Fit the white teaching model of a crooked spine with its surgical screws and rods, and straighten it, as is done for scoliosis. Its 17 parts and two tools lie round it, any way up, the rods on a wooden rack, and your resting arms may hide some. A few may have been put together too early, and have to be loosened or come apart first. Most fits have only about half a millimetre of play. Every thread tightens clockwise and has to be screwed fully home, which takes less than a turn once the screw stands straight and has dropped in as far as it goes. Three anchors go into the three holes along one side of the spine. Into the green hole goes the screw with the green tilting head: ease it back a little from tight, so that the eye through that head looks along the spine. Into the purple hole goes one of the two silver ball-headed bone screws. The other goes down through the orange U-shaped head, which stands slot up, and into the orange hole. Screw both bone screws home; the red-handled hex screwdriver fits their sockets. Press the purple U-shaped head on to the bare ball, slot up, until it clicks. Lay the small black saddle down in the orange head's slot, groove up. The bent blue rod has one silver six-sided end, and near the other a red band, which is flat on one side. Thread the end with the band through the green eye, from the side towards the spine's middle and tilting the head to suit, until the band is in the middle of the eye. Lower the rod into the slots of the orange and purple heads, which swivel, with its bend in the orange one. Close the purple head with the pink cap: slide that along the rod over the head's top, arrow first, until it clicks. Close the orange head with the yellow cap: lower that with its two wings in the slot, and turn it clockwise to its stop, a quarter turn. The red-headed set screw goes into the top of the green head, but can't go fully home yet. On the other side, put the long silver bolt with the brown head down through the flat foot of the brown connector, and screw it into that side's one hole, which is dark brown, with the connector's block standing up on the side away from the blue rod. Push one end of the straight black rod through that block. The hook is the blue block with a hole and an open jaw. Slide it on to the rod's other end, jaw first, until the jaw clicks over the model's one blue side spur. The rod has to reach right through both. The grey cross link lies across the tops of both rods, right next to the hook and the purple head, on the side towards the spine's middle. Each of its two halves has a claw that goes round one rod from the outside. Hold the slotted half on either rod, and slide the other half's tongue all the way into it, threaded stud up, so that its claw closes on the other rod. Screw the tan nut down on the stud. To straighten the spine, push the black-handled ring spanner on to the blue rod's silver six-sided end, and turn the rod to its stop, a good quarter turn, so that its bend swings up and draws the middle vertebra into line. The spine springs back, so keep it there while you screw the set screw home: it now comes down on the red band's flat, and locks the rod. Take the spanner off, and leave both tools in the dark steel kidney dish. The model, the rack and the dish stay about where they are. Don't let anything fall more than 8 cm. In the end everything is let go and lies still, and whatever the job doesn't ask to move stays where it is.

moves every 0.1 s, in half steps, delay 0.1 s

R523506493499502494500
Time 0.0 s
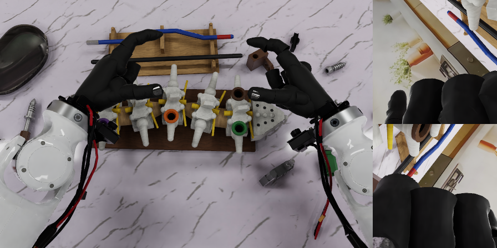C569 R526639324401498514487474404094e584613207 L486637326600503504496516599094e414613214

R548512488498504486500
R585524478497508473460
R608528471498510468460
R623532464496512465463
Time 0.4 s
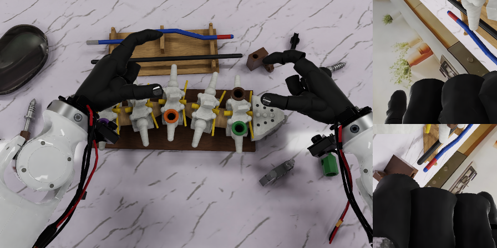C569 R537642321402511517480475405061e589610204 L486637326600503504496516599094e414613214

R627532463496512463480
R629534463494510463491
R629534463494510463500
R629534463496512463500
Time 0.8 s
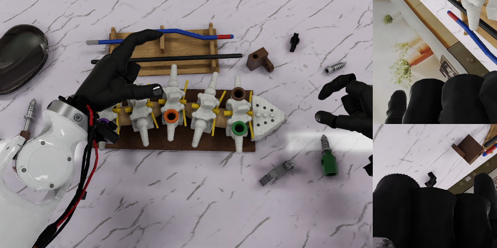C569 R563649314410536524467480408031e600600195 L486637326600503504496516599094e414613214

R627534463496512463500
R629536463495512461500
R631534463495512461500
R627534463494512463500
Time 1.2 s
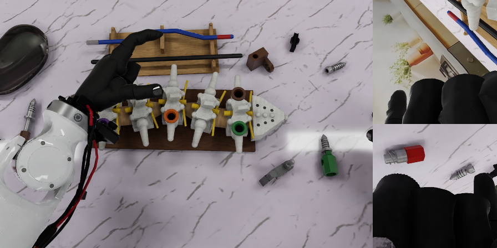C569 R592656306427562530455489412031e606591189 L486637326600503504496516599094e414613214

R625534463494512465500
R608530469495510471500
R594524473497510473500
R567518480498506482500
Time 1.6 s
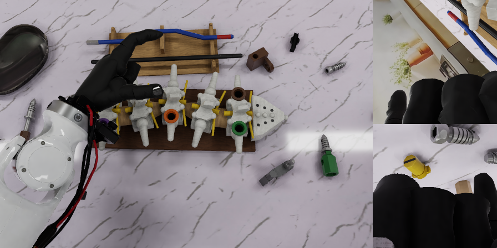C569 R613662300445577533447498415031e609587187 L486637326600503504496516599094e414613214

R546514485497504488500
R523506493499502494500
R508502497
R502500500
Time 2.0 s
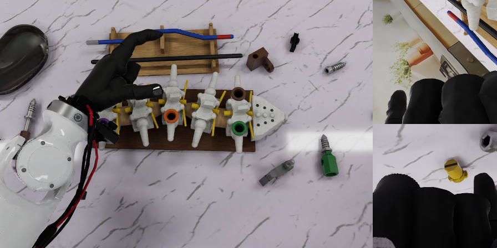C569 R619663298450580533446500416031e609586187 L486637326600503504496516599094e414613214

hold
R504514502498496502500
R505526505494492503500
R501530506496496502500
R497528506
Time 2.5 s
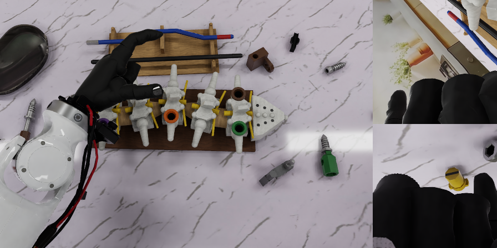C569 R620667299448580529448498414031e609587189 L486637326600503504496516599094e414613214

R494524503
R494518503
R494512503
R496512502
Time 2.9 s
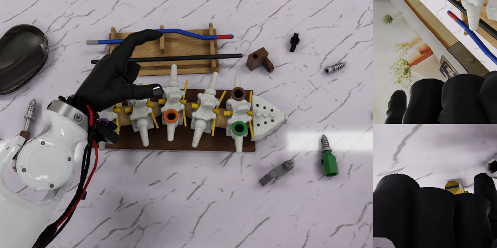C569 R619671300448580529448497415031e609589191 L486637326600503504496516599094e414613214

R498508500
hold
R498500500500498502475
R498500500500498500475
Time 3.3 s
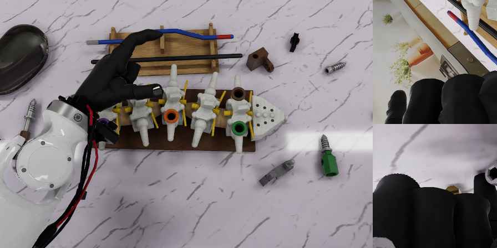C569 R618672300448580529448497415023e608590192 L486637326600503504496516599094e414613214

R500500500500500500494
R500500500500500500495
R498500500500500500495
hold
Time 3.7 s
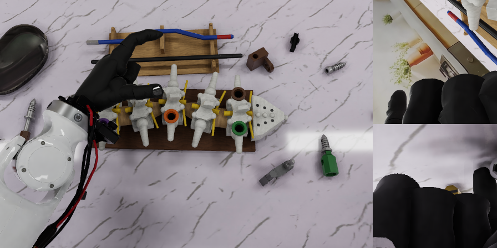C569 R618672300448580529448497414015e608590192 L486637326600503504496516599094e414613214

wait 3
R500478500 L478498497501502512500
R500454500 L457496493503504527500
R481440504503494494490 L421490491505504545500
R459442505504488486490 L401488484506506555500
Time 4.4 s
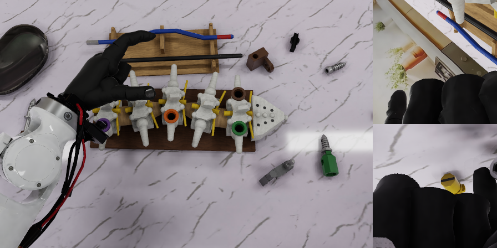C569 R618666300448580529449498414015e610587190 L480638325599516502495515599094e408610213

R417454506509480477490 L385484482507508563500
R386460507512472469490 L379486482508510569500
R364466506512468469490 L377484481508510569500
R362466506512468469490 L380484480506510569500
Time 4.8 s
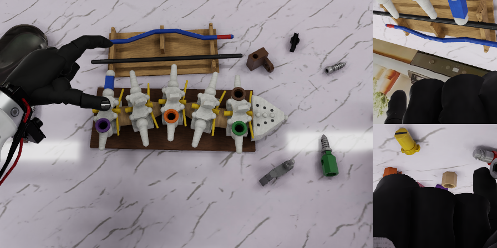C569 R598657301462589527466514407015e611583186 L453636321577564499495508600094e388592212

R362466506512468469490 L380486480506510569500
R362466506512468469490 L380486480506510569500
R362464510514468467490 L384490480506510567500
R360464509514468467490 L392490479504510565500
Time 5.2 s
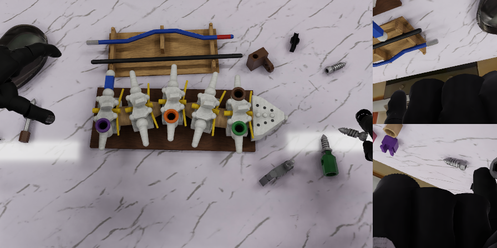C569 R572650302480594528492527404015e612584190 L428633317537593499499502600094e377572211

R360464508512468469490 L410494481502508555500
R360462509512468469490 L425496483503506547500
R360462509514468469490 L447500486502504532500
R360464509514468469490 L465500488500502520500
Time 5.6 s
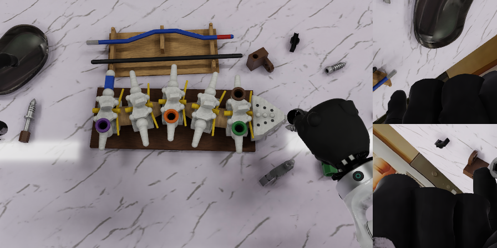C569 R545644304497594534522534408014e608592199 L412632315504600500504500600094e373560211

R360472509512468469490 L483500494499502508500
R360480509512466467490
R360488509512466467490
R362494508512468467490
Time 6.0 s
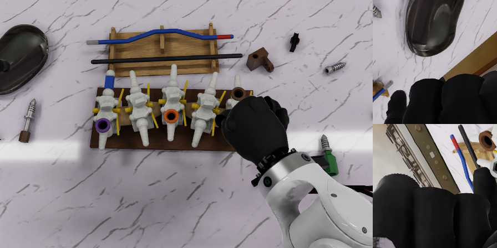C569 R518640306512589543550532420014e596605211 L410632314500600500505500600094e373561208

R362496508514468465490
R362498508514468465490
R362498510512468465490
R364498510512468463490
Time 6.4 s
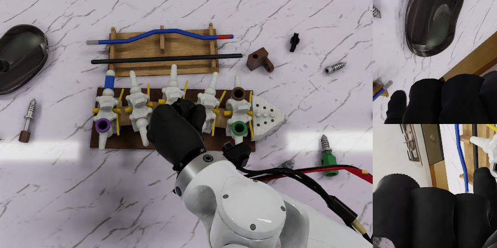C569 R494640307521582554571525434014e581613223 L410632314500600500505500600094e373561208

R368500510512468463490
R372502509512468465490
R392506509512474469490
R410510509511478475490
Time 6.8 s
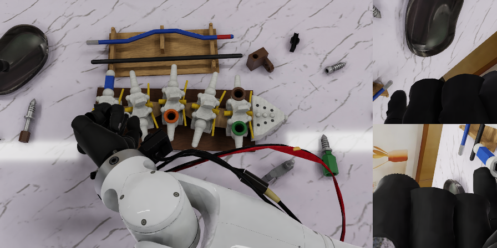C569 R468640308527571565588510453014e563614237 L410632314500600500505500600094e373561208

R441518507508486481490
R461520505506490487490
R483514504501494492490
R496504503
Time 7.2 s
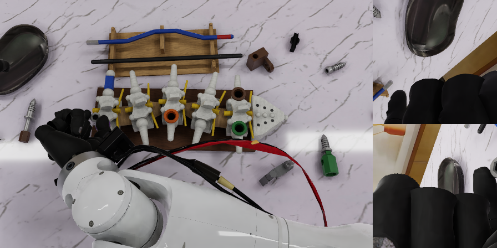C569 R456643309528564571593501462014e553612244 L410632314500600500505500600094e373561208

hold
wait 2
R501500508502500502490 L513508491502502486500
R502500514 L524518483504504470500
R505500513 L534534468504508450462
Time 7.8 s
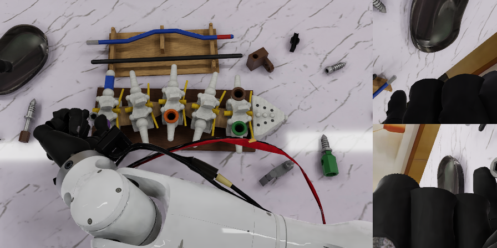C569 R456643310527564572593501463014e552612244 L412633313507600501507499600094e374563206

R503500506 L543542461506510436462
L542550455504508430488
L544556453503510428500
L539552460501510438500
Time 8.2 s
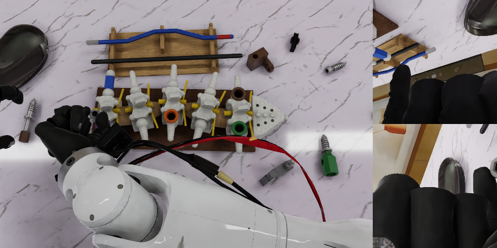C569 R456643311527564572593502463014e553612245 L423640305552585503513489599054e379573196

L532544468502508450500
L525530479502504464500
L518524486501502474500
L511512495501502488500
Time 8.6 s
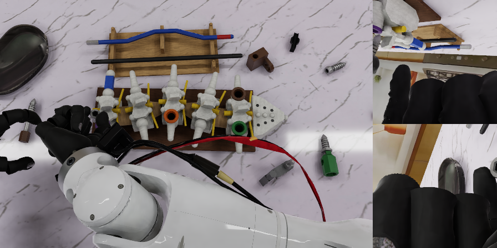C569 R456643311528564572593502463014e553612245 L429647299579562500513482598054e383582196

L504506498
L502500500
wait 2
R502500500497502492490
R502500498494502483490
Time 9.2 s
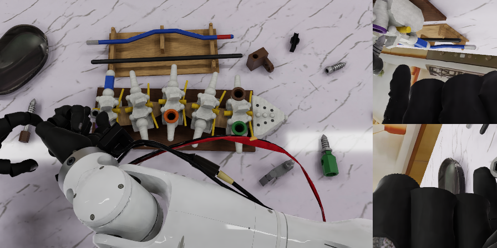C569 R456643311529564571593500463014e552612245 L430648299579561500513482597054e384584196

R496498498492502481490
R496498498492502479490
R498498498494502481490
R498498498496502485490
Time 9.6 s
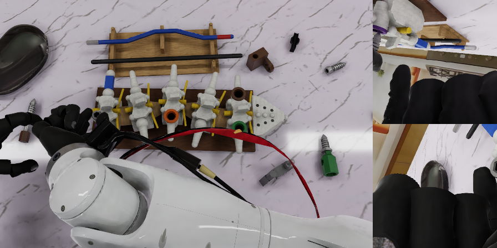C569 R456644310540563567591484462014e547611246 L430648298579561500513482597054e384584196

R500500500497500492490
Re499494508
hold
hold
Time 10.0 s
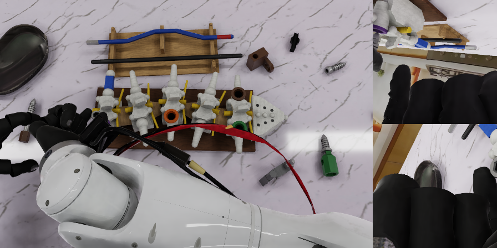C569 R456644310542562566590480462014e545610247 L430648298579561500513482597054e384584196

hold
hold
R500508498
R500516498
R500522498
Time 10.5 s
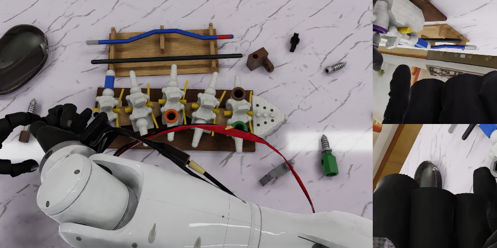C569 R456645310542562567590480462014e545610247 L430648298579561500513482597054e384584196

R500522498
R500522498
R500520498e503494512
R500514498e503494512
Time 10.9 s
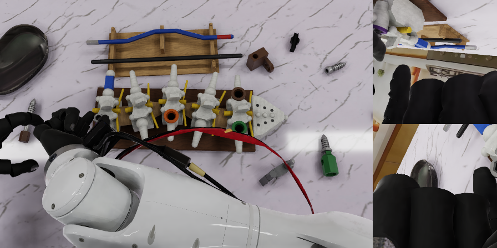C569 R456648310542562567590481461013e545610247 L430648298579561500513482597054e384584196

R502512498
R502504500
R502500502502500498506
R500500500502500498506
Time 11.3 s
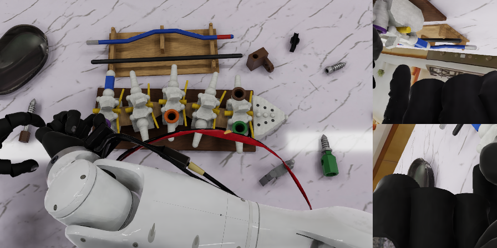C569 R457649310542562567590480462000e545609248 L430648298579561500513482597054e384584196

R498500500500500500506
R500500500500500500505
R500500500500500500505
R500500500500500500505
R500500500500500500505
R500476500500500500505
R502452500500500500505
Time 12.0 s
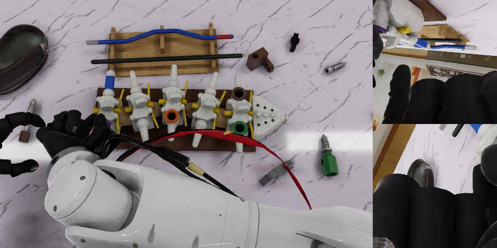C569 R457649310542561567590479462000e546609248 L430648298579561500513482597054e384584196

R533450496498498504505
R565462492493494505505
R606488486489492507539e626492509
R623498480489492511539e652476506
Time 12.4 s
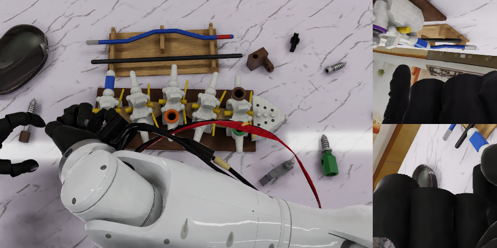C569 R468642308538567564592481466016e560608248 L430648298579561500513482597054e384584196

R635506484491490509520
R629508479489488511500
R633512480487490510500
R635512482487492509500
